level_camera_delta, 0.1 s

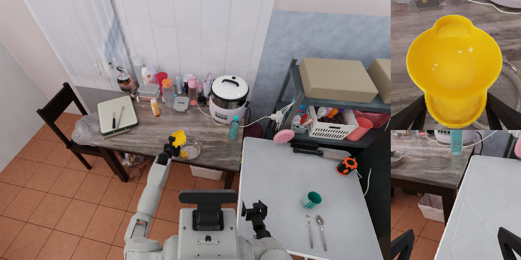R 285 1169 417, -5 31 95, 100 -1 5, 89. L -173 1185 828, 24 51 82, 96 0 -28, 61. Camera 1324, -2 77 63, 100 3 0

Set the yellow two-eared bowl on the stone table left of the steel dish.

R500500500500500500500 L474501502500495500495
